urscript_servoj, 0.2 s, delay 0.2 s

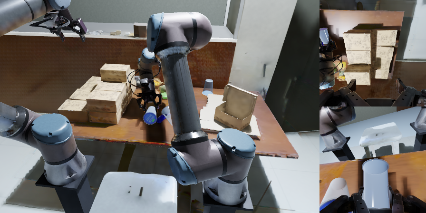R joints 114 -50 81 -72 -86 24, 377 25 46, -71 -24 -66, -9 96 -26, 52. L joints 72 -127 113 -102 -82 -16, 370 366 414, 46 0 -89, -2 100 -1, 87. Camera -491 -128 643, 84 11 -53, 13 -99 0
servoj([1.9827, -0.8699, 1.4059, -1.2544, -1.5003, 0.4187]) # right
rq_move(103) # right
servoj([1.2639, -2.2105, 1.9722, -1.7870, -1.4301, -0.2868]) # left
rq_move(0) # left

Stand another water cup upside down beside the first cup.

servoj([1.9815, -0.8773, 1.4060, -1.2503, -1.5020, 0.4180]) # right
rq_move(219) # right
